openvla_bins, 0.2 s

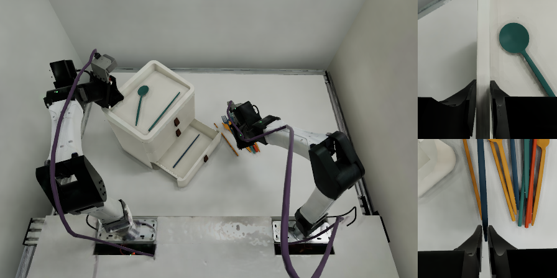R 121 19 1017, -20 5 98, 93 -29 20, 5. L -307 -151 886, 48 -35 81, 83 48 -28, 16. Camera 964, 2 -50 -87

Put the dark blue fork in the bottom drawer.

121 111 121 127 143 152 0 128 128 128 128 128 128 0
